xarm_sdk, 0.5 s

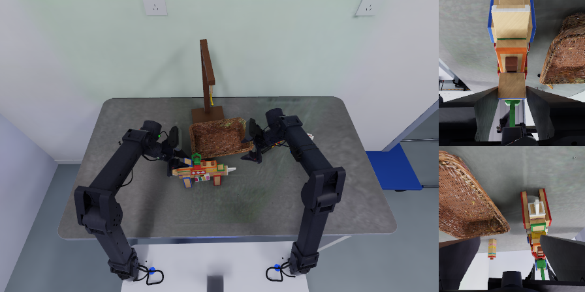R 411 -125 168, 7 69 -72, -99 13 3, 78. L 356 102 177, 3 -72 -69, 100 5 0, 31. Camera -92 -8 955, 56 -2 -83, -3 -100 1
right.set_servo_cartesian([411.2, -124.7, 168.4, 177.5, 43.6, -99.2])
right.set_gripper_position(751)
left.set_servo_cartesian([356.3, 102.3, 176.5, -179.7, 46.2, 93.0])
left.set_gripper_position(300)

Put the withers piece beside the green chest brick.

right.set_servo_cartesian([411.3, -124.7, 168.4, 177.5, 43.7, -99.2])
right.set_gripper_position(752)
left.set_servo_cartesian([355.2, 104.4, 165.8, -178.5, 44.7, 94.4])
left.set_gripper_position(3)
